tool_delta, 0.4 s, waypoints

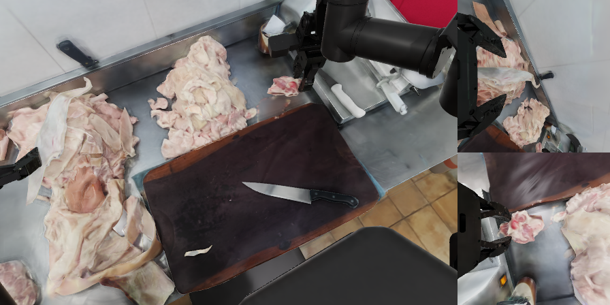R 226 743 516, 0 100 -1, -18 1 98, 42. L -483 591 246, 9 60 80, 99 2 -13, 95. Camera 807, 0 94 35, 100 0 0

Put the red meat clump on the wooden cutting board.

R500505474499500501458 L500500500500500500500
